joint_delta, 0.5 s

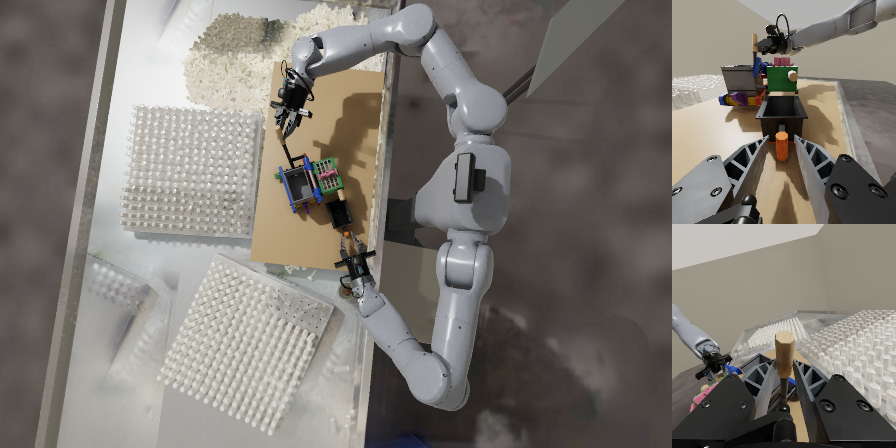R joints -2 -35 -16 -68 98 4 62, 533 -137 243, 26 95 -14, 90 -29 -32, 18. L joints -55 -22 110 -122 -66 -42 -16, 299 142 109, 40 -87 -28, -91 -42 0, 31. Camera 334 175 1167, 1 -7 -100, -99 -10 0

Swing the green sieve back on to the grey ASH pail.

R500500500500500500500482 L382346498525121726231501
